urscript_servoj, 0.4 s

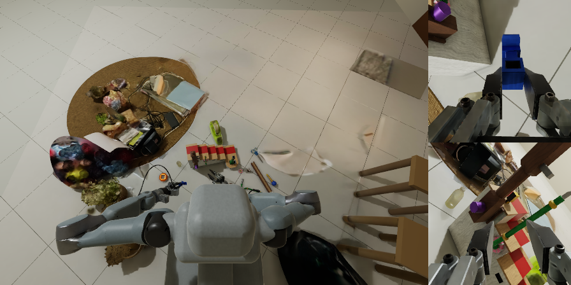R joints -35 40 -70 112 -6 -11 38, 322 36 277, 67 69 -25, 61 -33 72, 35. L joints 113 -8 -18 -115 12 -2 -1, 256 246 195, 46 -49 -74, -84 3 -53, 20. Camera 27 25 1453, 41 -1 -91, 0 -100 2
servoj([-0.6046, 0.6985, -1.2262, 1.9465, -0.1114, -0.1953, 0.6586]) # right
rq_move(166) # right
servoj([1.9720, -0.1446, -0.3086, -2.0110, 0.2046, -0.0286, -0.0127]) # left
rq_move(205) # left

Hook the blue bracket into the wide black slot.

servoj([-0.4428, 0.5409, -1.2856, 1.9630, -0.5199, -0.0345, 0.4874]) # right
rq_move(165) # right
servoj([1.7932, -0.3649, -0.2360, -1.9715, 0.5547, -0.3314, -0.1187]) # left
rq_move(255) # left
